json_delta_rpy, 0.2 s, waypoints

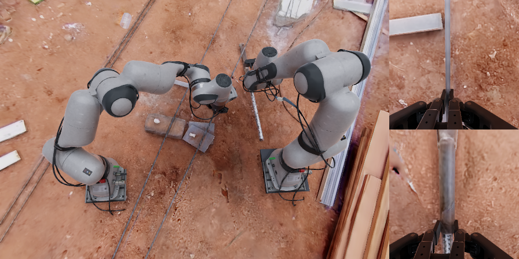R 453 -362 29, 0 0 -100, 7 -100 0, 27. L 300 -130 62, 0 1 -100, -46 -89 -1, 9. Camera -167 15 1263, 29 -2 -96, -5 -100 0

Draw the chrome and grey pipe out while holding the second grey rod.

{"right": {"position": {"x": -10.8, "y": -2.6, "z": 2.8}, "rotation": {"roll": 0.1, "pitch": -0.3, "yaw": -9.5}, "grip": 0.00}, "left": {"position": {"x": 0.0, "y": -0.2, "z": 0.1}, "rotation": {"roll": 0.1, "pitch": 0.0, "yaw": 0.0}, "grip": 0.00}}
